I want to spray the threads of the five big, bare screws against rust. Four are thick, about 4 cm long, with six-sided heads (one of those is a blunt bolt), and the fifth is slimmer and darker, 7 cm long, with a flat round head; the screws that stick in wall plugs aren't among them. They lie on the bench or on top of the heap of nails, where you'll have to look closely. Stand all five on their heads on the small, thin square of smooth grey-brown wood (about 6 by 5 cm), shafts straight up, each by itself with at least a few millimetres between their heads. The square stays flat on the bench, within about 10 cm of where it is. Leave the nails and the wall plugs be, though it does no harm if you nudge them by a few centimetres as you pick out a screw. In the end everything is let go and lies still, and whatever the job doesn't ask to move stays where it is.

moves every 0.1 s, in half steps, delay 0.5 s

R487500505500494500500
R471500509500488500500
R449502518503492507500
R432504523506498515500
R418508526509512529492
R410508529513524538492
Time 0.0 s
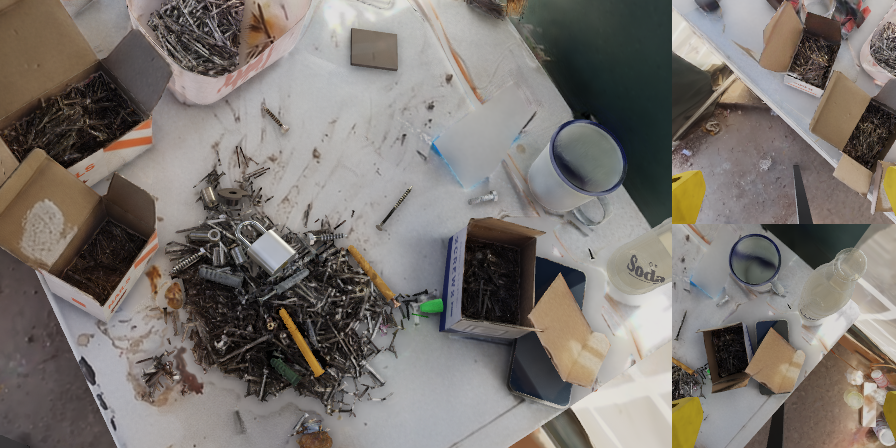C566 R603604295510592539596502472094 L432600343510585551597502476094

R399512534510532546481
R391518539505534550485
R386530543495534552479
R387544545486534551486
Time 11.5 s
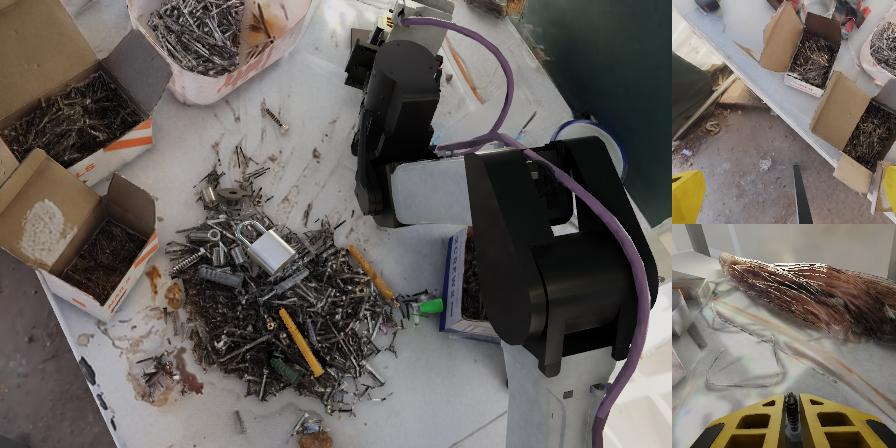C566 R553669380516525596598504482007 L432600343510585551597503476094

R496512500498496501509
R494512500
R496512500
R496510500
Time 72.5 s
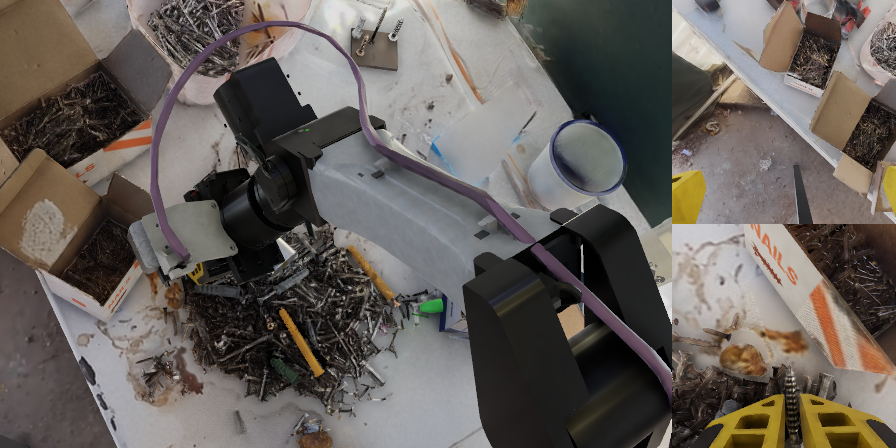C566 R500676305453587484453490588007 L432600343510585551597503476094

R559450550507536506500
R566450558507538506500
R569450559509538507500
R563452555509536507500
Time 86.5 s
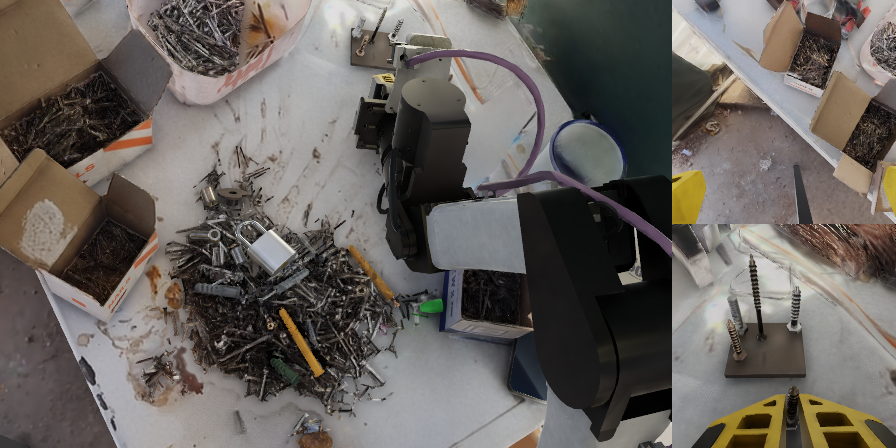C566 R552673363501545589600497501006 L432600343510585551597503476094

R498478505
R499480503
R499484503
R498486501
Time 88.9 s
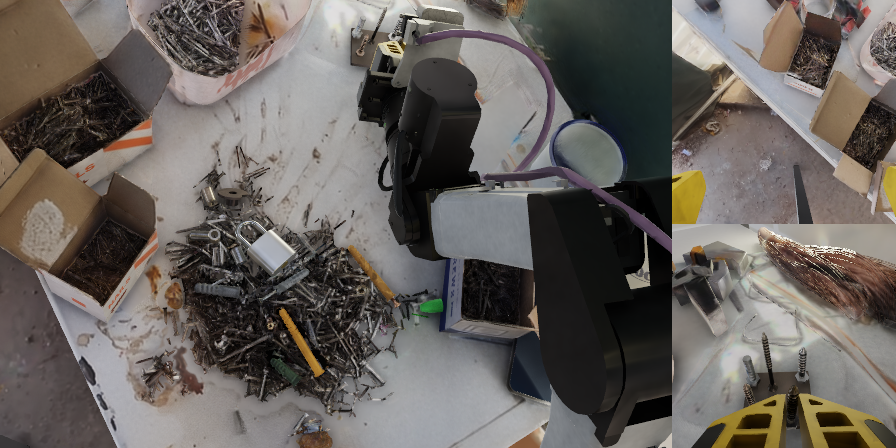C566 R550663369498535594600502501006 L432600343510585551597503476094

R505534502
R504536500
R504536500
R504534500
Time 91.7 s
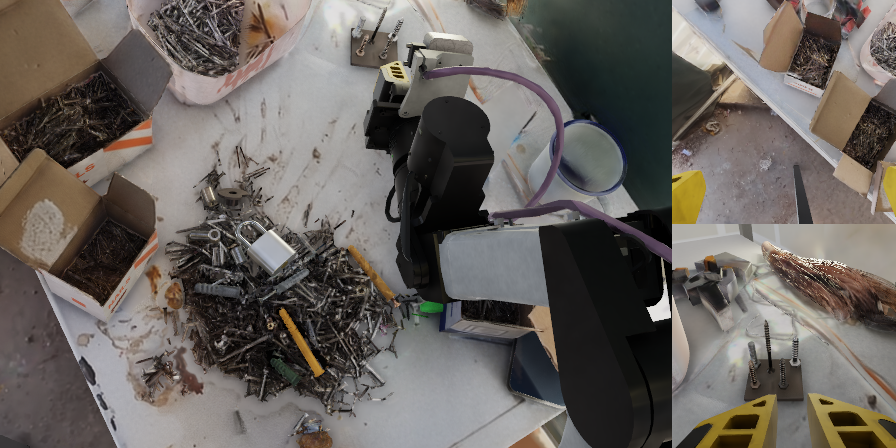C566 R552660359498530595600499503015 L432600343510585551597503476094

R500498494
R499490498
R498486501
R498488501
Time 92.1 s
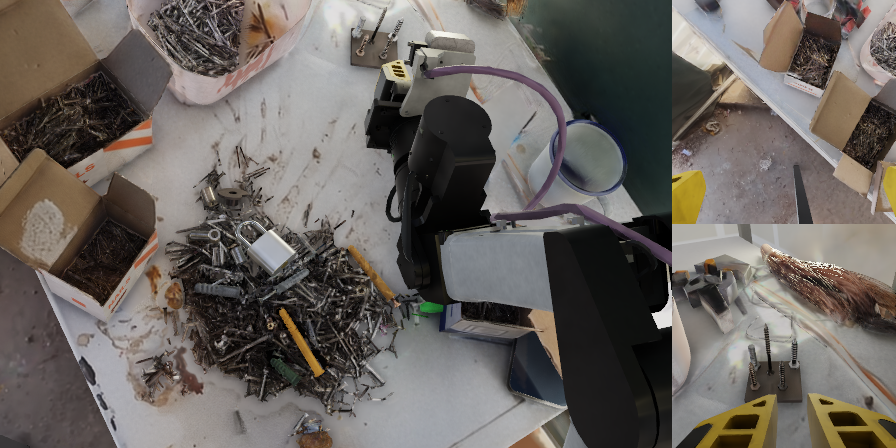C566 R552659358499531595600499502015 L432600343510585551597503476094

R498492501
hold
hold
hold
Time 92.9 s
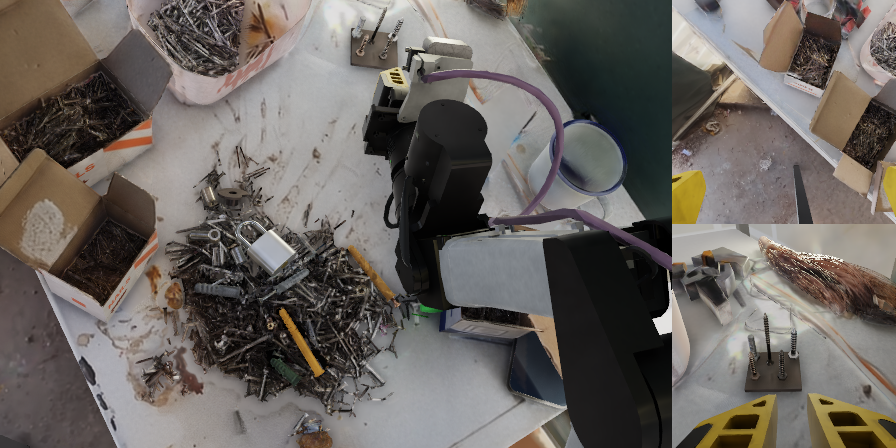C566 R551660357499533595600499501015 L432600343510585551597503476094

hold
hold
hold
hold
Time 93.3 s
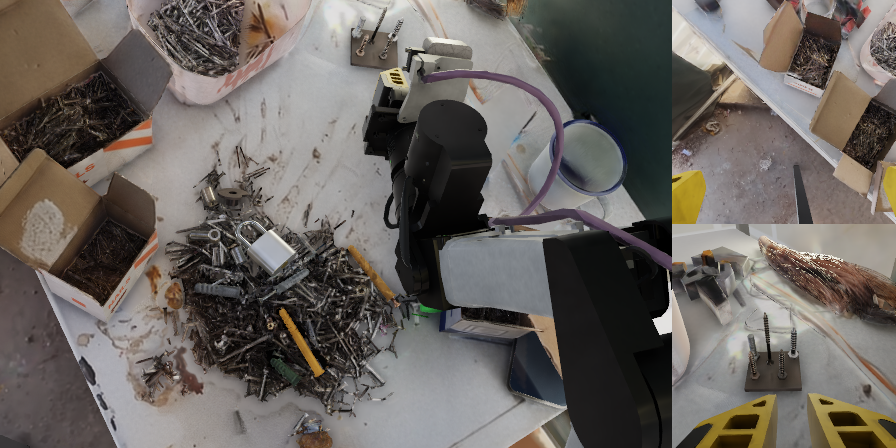C566 R551660357499533595600499501015 L432600343510585551597503476094

hold
hold
hold
hold
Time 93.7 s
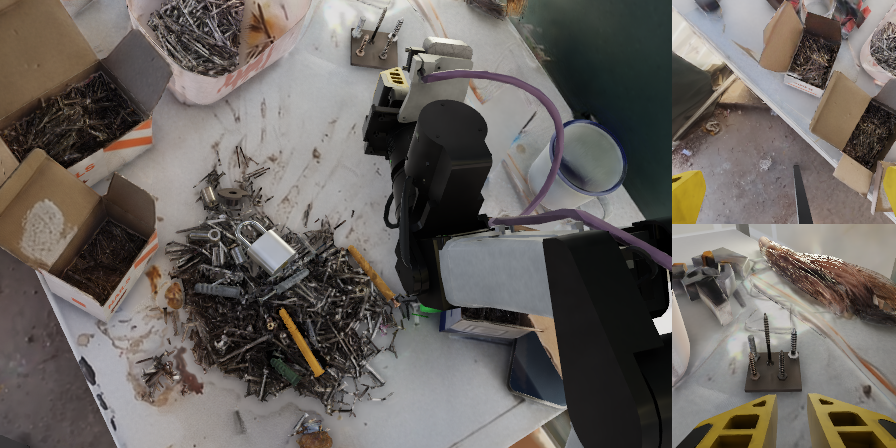C566 R551660357499532595600499501015 L432600343510585551597503476094

done
